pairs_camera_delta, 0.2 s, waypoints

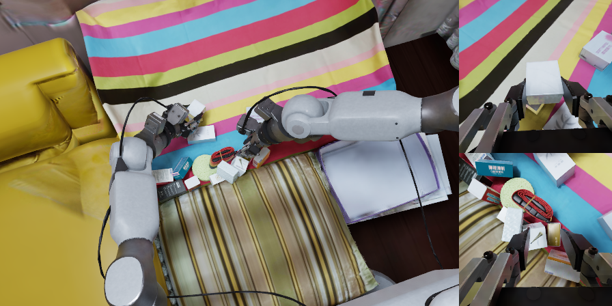R 36 -12 1306, -40 24 88, 47 -78 42, 41. L -99 -121 1351, 45 -42 78, 81 57 -16, 39. Camera 1363, 0 -26 -97

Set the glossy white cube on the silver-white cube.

R: position x=-24 y=+35 z=-17 rotation rx=-2.5 ry=-0.6 rz=+4.4 grip=-1 | L: position x=-1 y=-2 z=-2 rotation rx=+0.2 ry=+0.2 rz=-0.3 grip=-14
